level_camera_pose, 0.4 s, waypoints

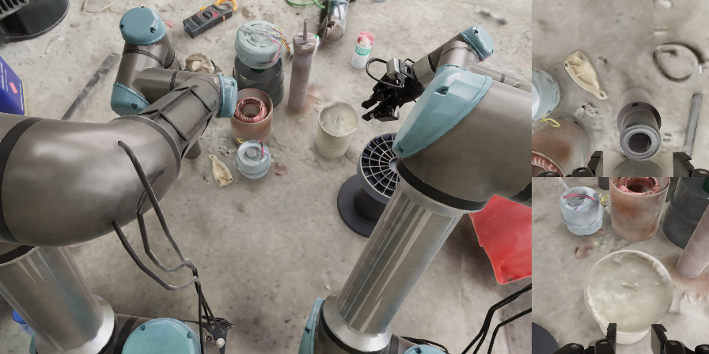R 288 861 634, -54 84 4, 6 -1 100, 34. L -199 820 614, 5 98 17, -98 1 18, 64. Camera 1034, 2 89 45, 100 -2 0
R572715408446584504506499600034 L450705403505598517402501518064

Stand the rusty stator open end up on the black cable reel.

L474703418522597513403519516064
